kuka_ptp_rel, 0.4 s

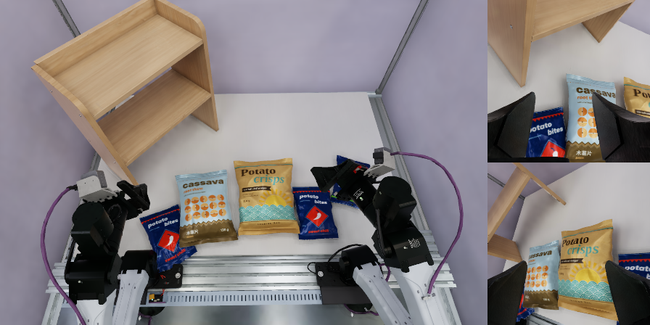R joints 14 23 41 -30 -8 38, 201 -207 288, 91 37 -20, 17 -76 -63, 87. L joints 0 13 44 -45 -4 -20, 169 304 269, 97 7 -24, 15 -93 33, 62. Camera -177 7 963, 52 1 -85, -1 -100 -1

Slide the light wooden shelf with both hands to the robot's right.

R: PTP_REL {A1 3.56, A2 8.37, A3 -5.31, A4 14.44, A5 2.08, A6 5.92}
L: PTP_REL {A1 4.81, A2 -0.04, A3 -0.82, A4 1.82, A5 2.38, A6 1.78}
L: GRIP(49.7)
